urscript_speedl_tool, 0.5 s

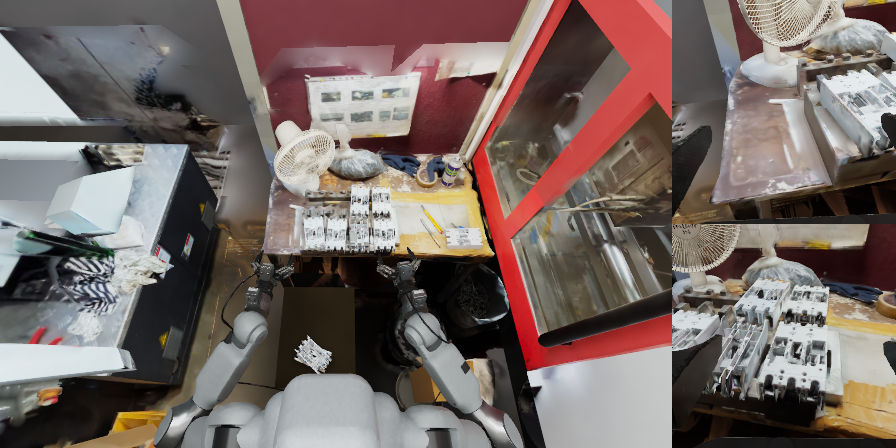R 178 1035 474, -15 23 96, 99 0 16, 100. L -231 1060 480, 14 28 95, 99 0 -15, 100. Camera 1229, -2 87 49, 100 2 0

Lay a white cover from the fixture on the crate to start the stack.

speedl(in_tool([-0.010, -0.004, 0.063, -0.13, -0.50, 0.05]), a=5) # right
rq_move(26) # right
speedl(in_tool([0.023, 0.089, 0.078, 0.16, -0.57, -0.15]), a=5) # left
rq_move(47) # left
